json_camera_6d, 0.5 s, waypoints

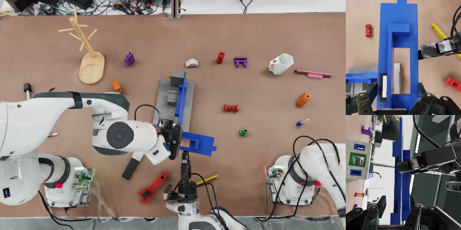R 51 157 823, -5 -100 6, -18 -5 -98, 46. L -7 96 835, 38 12 92, -18 98 -5, 75. Camera 1039, 0 -34 -94
{"right": {"position": [0.051, 0.157, 0.823], "rotation": [-0.983, 0.063, 0.174, -0.177, -0.054, -0.983], "gripper": 0.046}, "left": {"position": [-0.007, 0.096, 0.835], "rotation": [0.905, 0.147, -0.399, -0.184, 0.982, -0.054], "gripper": 0.075}}

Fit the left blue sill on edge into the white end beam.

{"right": {"position": [0.043, 0.137, 0.823], "rotation": [-0.985, 0.080, 0.151, -0.156, -0.058, -0.986], "gripper": 0.045}, "left": {"position": [-0.007, 0.096, 0.835], "rotation": [0.905, 0.145, -0.399, -0.183, 0.982, -0.056], "gripper": 0.035}}
